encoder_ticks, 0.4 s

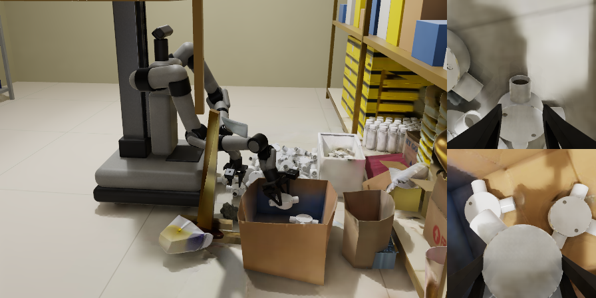R joints -6 -11 28 -97 -5 74 0, 526 -317 138, 45 -11 -89, -44 -89 -11, 63. L joints -33 14 -83 -92 -24 63 -52, 315 -37 61, -1 0 -100, -98 20 1, 39. Camera 462 -1811 885, -11 93 -34, 99 11 0
1977,1924,2363,946,1987,2892,2050,63,1673,2202,1100,1004,1777,2760,1458,39

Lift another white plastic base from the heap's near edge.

1966,1931,2364,991,1974,2905,2055,23,1697,2189,1111,1043,1765,2734,1473,39
